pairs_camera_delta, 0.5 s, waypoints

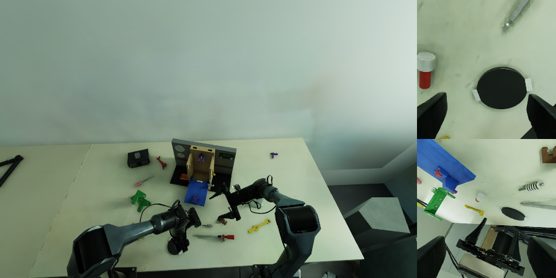R 38 302 819, -83 47 31, 42 88 -21, 82. L -133 415 791, -14 67 73, 45 70 -56, 83. Camera 936, 1 -66 -75

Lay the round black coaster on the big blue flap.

R: position x=+0 y=+0 z=-3 rotation rx=-0.8 ry=-1.3 rz=+0.0 grip=+1 | L: position x=-5 y=+23 z=-15 rotation rx=-4.4 ry=+6.1 rz=+16.9 grip=+1
